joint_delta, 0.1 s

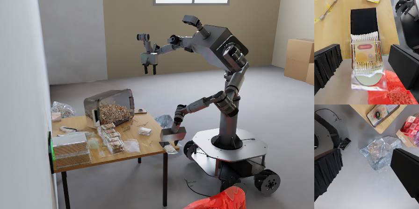R joints 157 -19 -67 -114 90 139 9, 247 -479 331, -8 1 -100, 64 -77 -6, 72. L joints -5 31 -4 -85 -102 33 63, 368 250 45, -6 -56 -82, -100 9 1, 72. Camera 988 1742 901, -32 -88 -34, -94 34 0

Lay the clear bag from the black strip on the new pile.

R500500500500500500500499 L502504499507492501508499
